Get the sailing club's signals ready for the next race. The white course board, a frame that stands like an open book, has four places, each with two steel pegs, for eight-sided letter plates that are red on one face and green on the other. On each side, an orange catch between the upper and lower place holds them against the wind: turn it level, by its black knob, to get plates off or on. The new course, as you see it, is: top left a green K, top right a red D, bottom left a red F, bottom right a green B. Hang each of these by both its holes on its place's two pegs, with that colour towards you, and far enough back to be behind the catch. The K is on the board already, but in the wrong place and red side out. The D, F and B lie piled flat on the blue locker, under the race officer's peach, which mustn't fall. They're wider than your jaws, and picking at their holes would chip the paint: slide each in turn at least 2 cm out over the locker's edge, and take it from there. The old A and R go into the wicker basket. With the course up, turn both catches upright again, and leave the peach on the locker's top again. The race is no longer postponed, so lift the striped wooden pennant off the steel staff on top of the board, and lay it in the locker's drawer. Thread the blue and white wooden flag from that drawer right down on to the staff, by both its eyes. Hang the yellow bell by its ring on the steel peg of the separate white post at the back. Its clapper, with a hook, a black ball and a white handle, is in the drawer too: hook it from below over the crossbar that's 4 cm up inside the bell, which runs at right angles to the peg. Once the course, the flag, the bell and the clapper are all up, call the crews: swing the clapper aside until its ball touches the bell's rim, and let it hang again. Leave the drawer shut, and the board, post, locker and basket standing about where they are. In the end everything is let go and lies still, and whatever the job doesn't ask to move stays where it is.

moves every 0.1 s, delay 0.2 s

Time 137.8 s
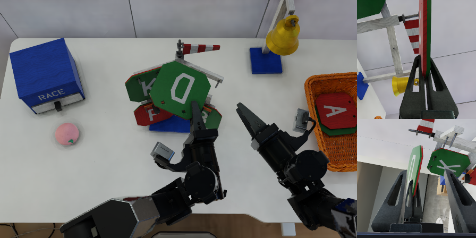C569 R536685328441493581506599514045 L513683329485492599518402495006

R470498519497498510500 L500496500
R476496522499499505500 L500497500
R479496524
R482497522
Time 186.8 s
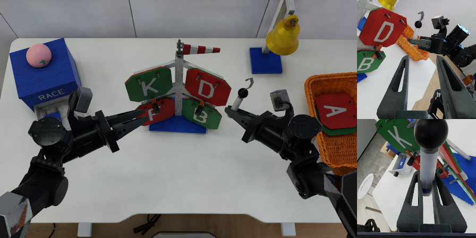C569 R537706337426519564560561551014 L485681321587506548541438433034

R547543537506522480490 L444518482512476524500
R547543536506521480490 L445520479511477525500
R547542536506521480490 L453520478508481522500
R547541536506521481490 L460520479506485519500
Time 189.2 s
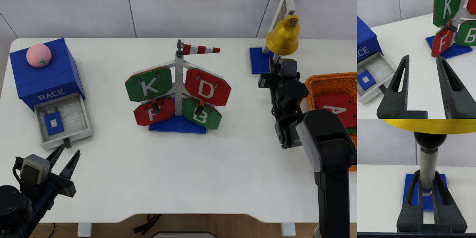C569 R575733389497513599600501502014 L447695308537526589592500462034

R503498500
R503499500
R502499500
hold
hold
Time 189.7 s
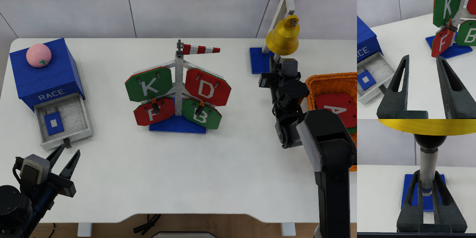C569 R576733389498513599600501502013 L447695308537526589592500462034

hold
R501495502503500500490
R502489505506500499490
R502486504505500500490
R501486502
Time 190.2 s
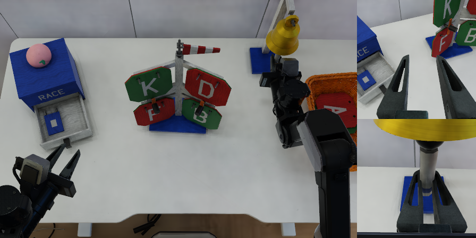C569 R576731389498510599600500502013 L447695308537526589592500462034

R500486501
R500482501
R500486501
R500493500
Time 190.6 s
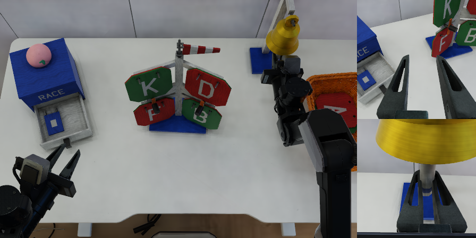C569 R577729390498509600600500502013 L447695308537526589592500462034

R500498504
R500499508
R500498511
R500499511
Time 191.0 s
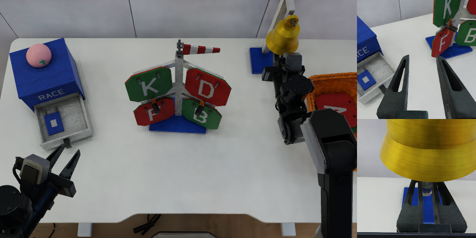C569 R577725391498508600600500502014 L447695308537526589592500462034

R500499507
R500499503
R500503501
R500507500
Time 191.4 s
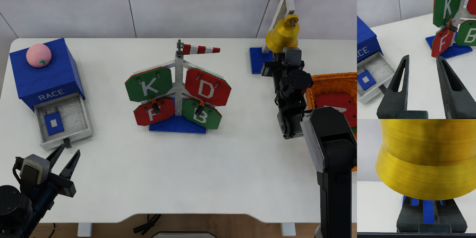C569 R577725394498508600600500502014 L447695308537526589592500462034

R500510500
R500512499
R500508499
R500505499
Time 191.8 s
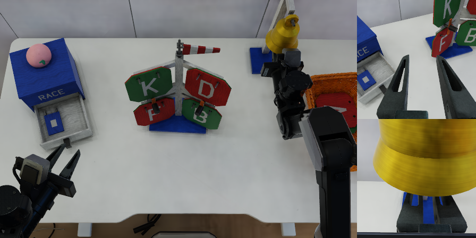C569 R577726394498507600600500502014 L447695308537526589592500462034

hold
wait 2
R500501500500500500514
R500501500500500500508
R500501500500500500505
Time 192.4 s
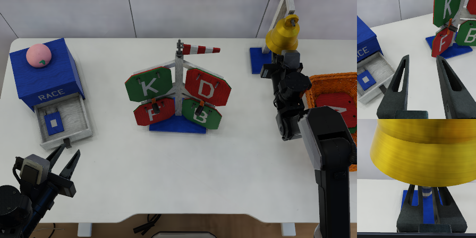C569 R577728394498507600600500502014 L447695308537526589592500462034

hold
hold
hold
hold
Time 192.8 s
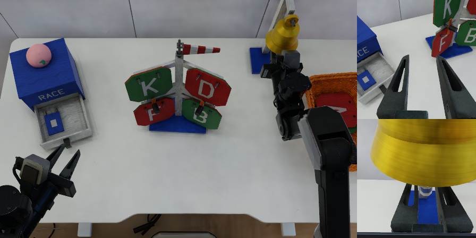C569 R577728394498506600600500502021 L447695308537526589592500462034

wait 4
R500500500500500500516 L506494510503502506509
R500500500500500500516 L511487519506505512509
R500500500500500500510 L524478534511510519506
L531474543514512524500
R500499492 L542476548516514526500
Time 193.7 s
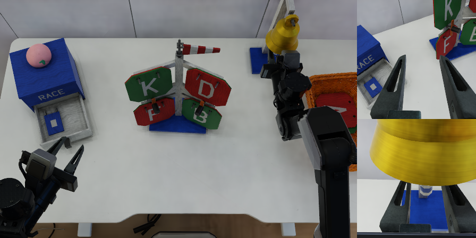C569 R577728394498507600600500502035 L448694311537526589591509460042

R500499484 L547478549517514527500
R499499478 L553483547517513527500
R498493476 L556486544517512526500
R499493479 L561492539517513524500
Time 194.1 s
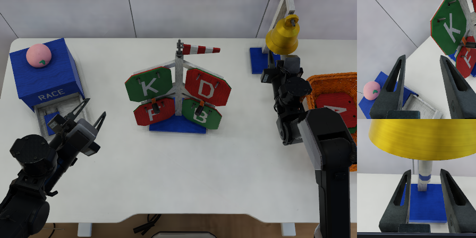C569 R577730390498508600600500502036 L463684330544521587568556452042

R497495483 L564495535518512524500
R497496491 L566501530518511523500
R497497497 L567503525517511521500
R497497499 L559505518515509518500
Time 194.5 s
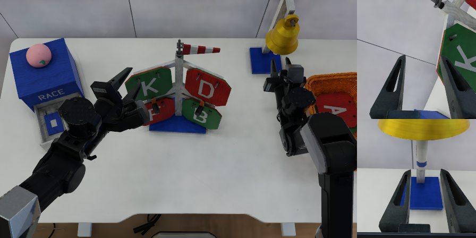C569 R578729384498508600600500502036 L482681344549519585537584460042

R497496500 L552506513513508515500
R497497500 L539504507509506510500
R497496500 L529502505507504506500
R498497500 L515500502504502503500
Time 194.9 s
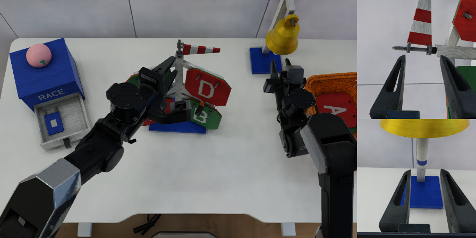C569 R578729383498508600600500502036 L505683353555516582505597478042

R499498500 L506498501
L502498500
L501498500
L501498500
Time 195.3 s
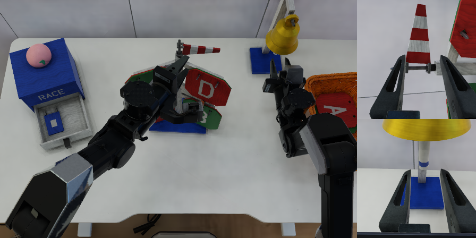C569 R577728383498507600600500502036 L510684354557515581500598482042

L501498500
L501498500
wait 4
L506501506
L512503512
L514505516
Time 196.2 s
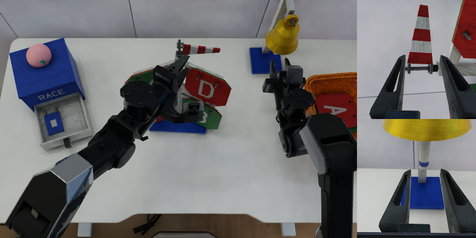C569 R577728383498507600600500502036 L511683354557514581501599483042

L513507516
L512504516
L511503515
L510503514
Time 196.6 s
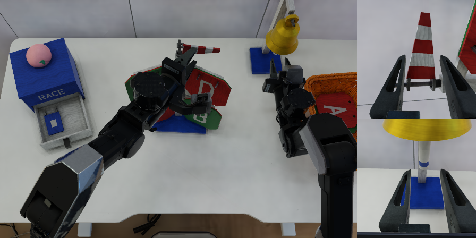C569 R577728383498507600600500502036 L515684359557514581501599483042

L509504513
L505503508
L502502503
hold
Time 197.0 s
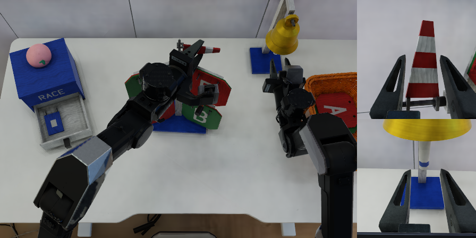C569 R577728383498507600600500502036 L519685365557514581501599483042

hold
L499500500500500500494
L500500500500500500494
L500500500500500500488
L500500500500500500488
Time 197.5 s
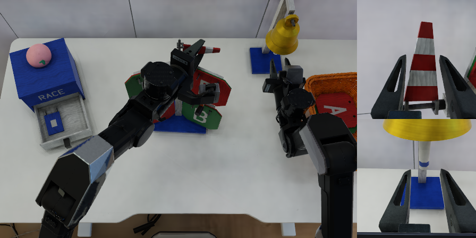C569 R577728383498507600600500502036 L519685365557514581501599483041

L500500500500500500488
L500501500499500500488
L499501500499500500494
L500500500500500500494
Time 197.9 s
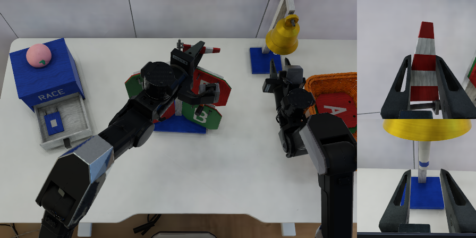C569 R577728383498507600600500502036 L519685365557514581501599483029

L500500500500500500494
L500500500500500500504
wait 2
L500490500
L500479500
L500469500
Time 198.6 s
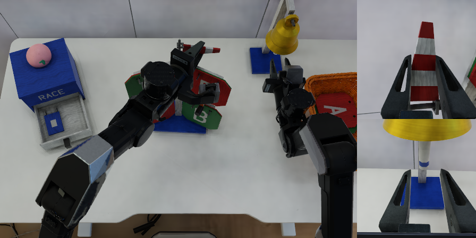C569 R577728383498507600600500502036 L519685365557514581501598483029

L500461500
L500459500
L500461500
L491463500500497497500
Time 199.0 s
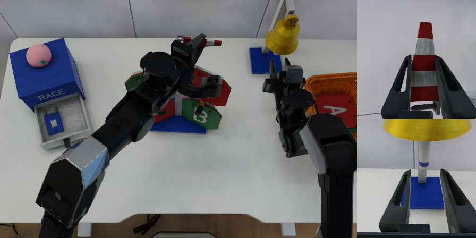C569 R577728383498507600600500502036 L519678366556516581500598481028

L481466501498494496500
L458480500491486492500
L438488500487479487500
L430503496483476484500
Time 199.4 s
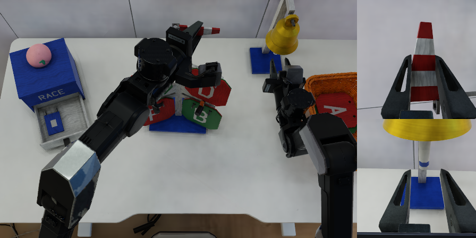C569 R577728383498507600600500502036 L517666365554517582502598479028

L433518495481476482500
L440534494479477482500
L444542494479476482500
L448547493479476482500
